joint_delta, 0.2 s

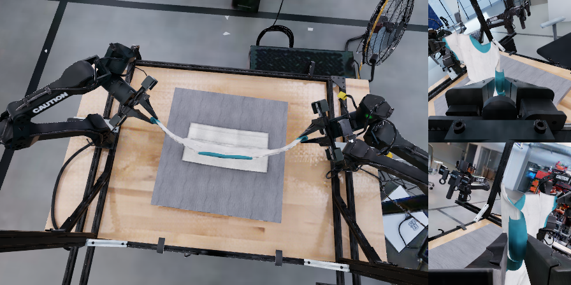R joints -31 25 22 4 -56 -19, -21 -222 295, -41 91 0, 86 39 34, 12. L joints 43 50 48 -48 69 -111, -5 218 296, -54 -80 -26, -72 60 -35, 12. Camera -305 20 1022, 32 2 -95, 9 -100 1

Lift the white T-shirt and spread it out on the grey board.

R363531541559437572488 L604559599415544555488
